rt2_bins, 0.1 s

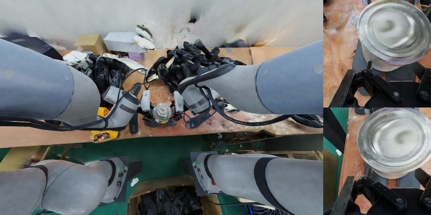R 343 -79 84, 0 60 -80, 100 0 -1, 88. L 343 35 81, 1 -61 -79, -100 -1 0, 84. Camera 66 6 701, 47 -4 -88, -5 -100 2

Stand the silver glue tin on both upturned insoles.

0 128 128 128 128 128 128 1 128 128 128 128 128 128 11
